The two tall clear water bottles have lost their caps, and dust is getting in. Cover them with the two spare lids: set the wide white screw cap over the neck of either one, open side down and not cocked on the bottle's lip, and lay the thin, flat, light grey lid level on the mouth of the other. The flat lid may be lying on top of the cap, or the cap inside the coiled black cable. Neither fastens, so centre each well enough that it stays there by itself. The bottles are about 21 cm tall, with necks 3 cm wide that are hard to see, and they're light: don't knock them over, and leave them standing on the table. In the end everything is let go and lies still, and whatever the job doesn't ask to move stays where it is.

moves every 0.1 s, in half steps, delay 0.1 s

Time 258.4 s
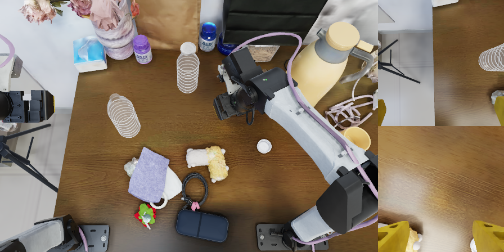C568 R535680332491596528594498535056 L411639315499588548600501500095

R603586407462496488494
R594580414464494490494
R584572420468492491494
R563552435475492494494
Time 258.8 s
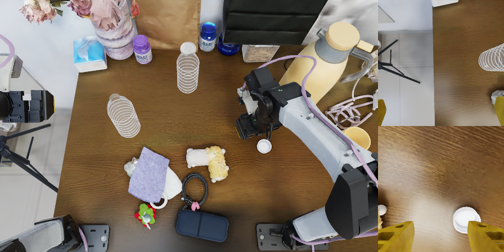C568 R552694321499600509594498533047 L411639315499588548600501500095

R548540446481492495494
R525518466490494500494
R512510474494494501494
R503504479496496501494
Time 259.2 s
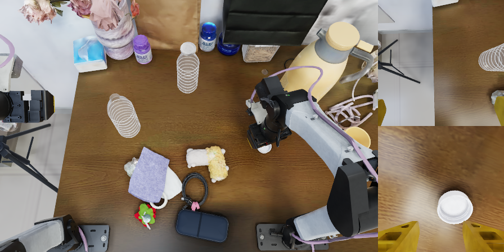C568 R559700315501600501594498535038 L411639315499588548600501500095

R501502480496496501494
R502502477494498501494
R502502477494498501494
R502502477494498501494
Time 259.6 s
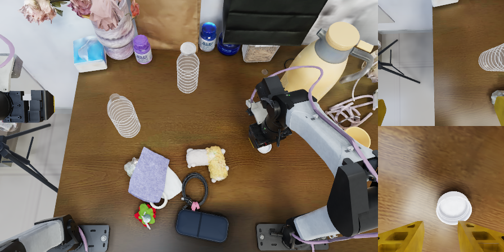C568 R559700316501600501593498536029 L411639315499588548600501500095

R502502477
R502502477
R502502477
R502502477
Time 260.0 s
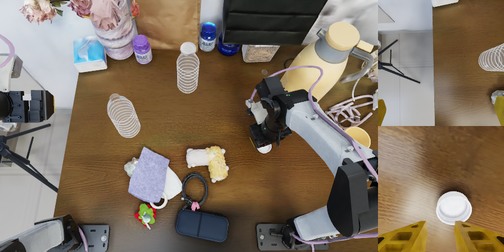C568 R559700316501600501593498536025 L411639315499588548600501500095

R502502477
R501500482
R502500488
R501500492
